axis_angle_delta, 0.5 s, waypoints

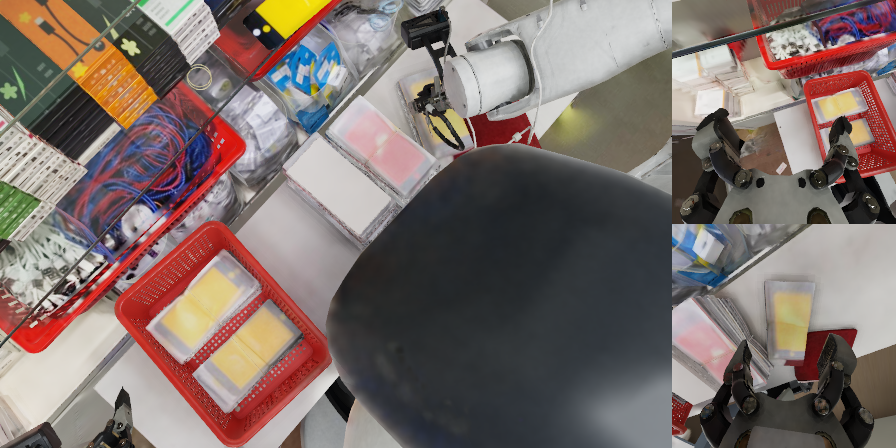R 311 -362 89, 27 -14 -95, -46 -89 0, 96. L 359 334 224, 79 -25 -56, -29 -96 1, 120. Camera 169 49 1100, 13 -14 -98, -74 -67 0

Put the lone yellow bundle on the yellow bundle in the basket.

right position: 0.4 -0.4 -7.5; rotation: -0.28 -0.22 -0.94 0.4; gripper: 9.7
